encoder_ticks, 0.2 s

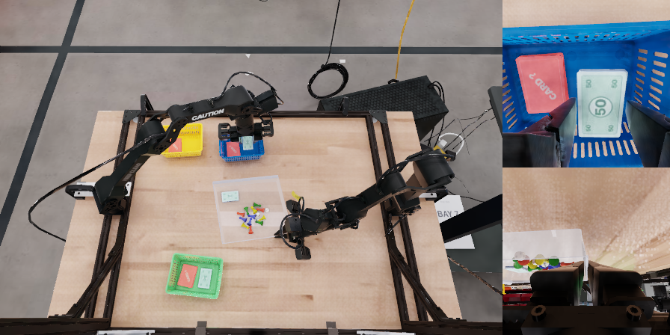R joints 16 102 31 31 5 8, -96 -74 32, -12 77 -63, -99 -13 2, 2. L joints 28 140 125 -71 0 -65, 227 26 61, 2 -5 -100, 5 -100 5, 33. Camera -315 5 1036, 41 1 -91, 1 -100 -1
2235,3208,2405,2400,2108,2136,2,2370,3645,3472,1235,2047,1308,33

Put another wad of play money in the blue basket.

2235,3208,2405,2400,2108,2136,0,2369,3671,3483,1235,2048,1283,27
